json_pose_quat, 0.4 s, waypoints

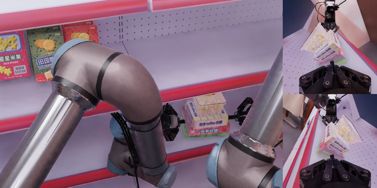R 502 -423 -251, 60 63 -50, 70 -12 70, 0. L 530 -235 -253, 37 -79 -50, -70 12 -71, 0. Camera -358 173 661, 75 -22 -63, -28 -96 0
{"right": {"position": [0.502, -0.423, -0.251], "rotation": [0.034, 0.555, 0.664, 0.500], "gripper": 0.000}, "left": {"position": [0.530, -0.235, -0.253], "rotation": [0.046, 0.434, -0.748, 0.500], "gripper": 0.000}}

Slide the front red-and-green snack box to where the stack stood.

{"right": {"position": [0.381, -0.442, -0.215], "rotation": [-0.019, 0.530, 0.684, 0.501]}, "left": {"position": [0.426, -0.205, -0.243], "rotation": [-0.022, 0.367, -0.782, 0.503], "gripper": 0.001}}
